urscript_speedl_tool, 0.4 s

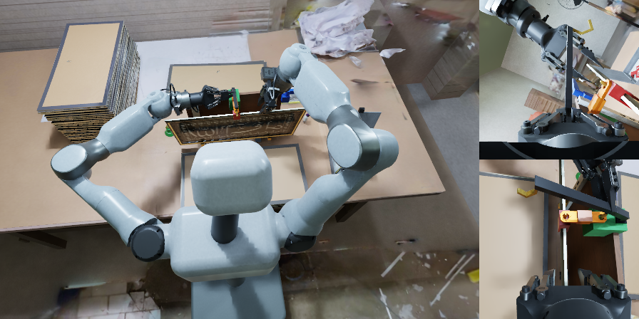R 68 860 689, -30 94 17, -10 -21 97, 39. L -36 825 738, 97 8 25, 3 91 -40, 11. Camera 1215, -1 88 47, 100 1 0

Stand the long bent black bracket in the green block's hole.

speedl(in_tool([-0.011, -0.010, -0.003, -0.09, 0.03, 0.03]), a=5) # right
rq_move(141) # right
speedl(in_tool([0.000, 0.001, 0.000, 0.00, 0.00, -0.01]), a=5) # left
rq_move(194) # left
